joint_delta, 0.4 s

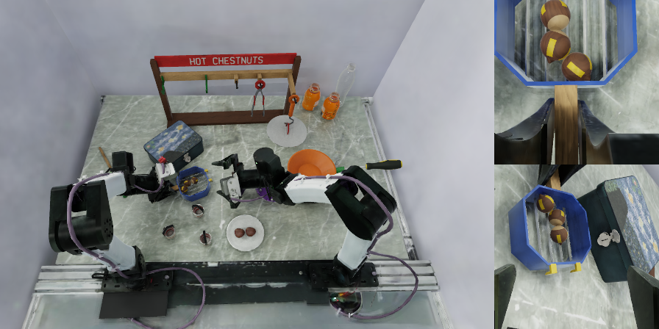R joints 43 101 46 34 -41 -61, 277 75 127, 8 96 -28, 69 15 71, 88. L joints 8 90 36 -18 54 68, 282 230 39, 32 -77 -56, -93 -38 -2, 16. Camera -175 17 953, 52 -4 -85, -2 -100 3

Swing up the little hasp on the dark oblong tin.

R500500500499500500501 L506525479545555508485
